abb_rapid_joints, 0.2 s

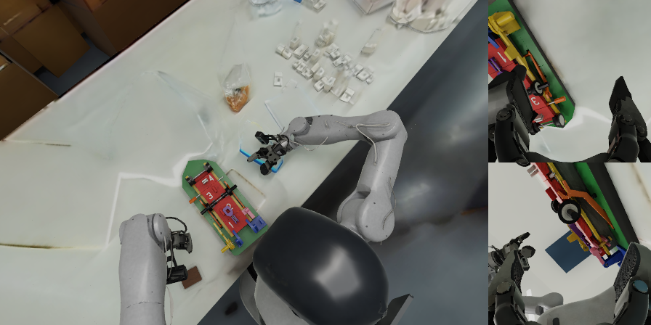R joints 29 -21 -61 -96 95 -3 47, 387 -216 122, 24 89 -39, -59 -19 -79, 99. L joints -65 -71 64 -98 121 6 70, 367 204 263, -20 5 -98, 55 83 -7, 79. Camera 209 44 1186, 20 -22 -95, -74 -68 0
T_ROB_R: MoveAbsJ [28.6,-20.8,-60.5,-95.9,95.4,-3.3,47.0], vmax, fine, tool0;
T_ROB_R: g_MoveTo 98.8;
T_ROB_L: MoveAbsJ [-64.5,-70.9,64.1,-97.7,121.2,5.5,70.0], vmax, fine, tool0;
T_ROB_L: g_MoveTo 78.9;

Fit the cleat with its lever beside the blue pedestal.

T_ROB_R: g_MoveTo 100.2;
T_ROB_L: MoveAbsJ [-65.1,-72.1,65.9,-97.1,120.2,7.0,69.7], vmax, fine, tool0;
T_ROB_L: g_MoveTo 80.0;
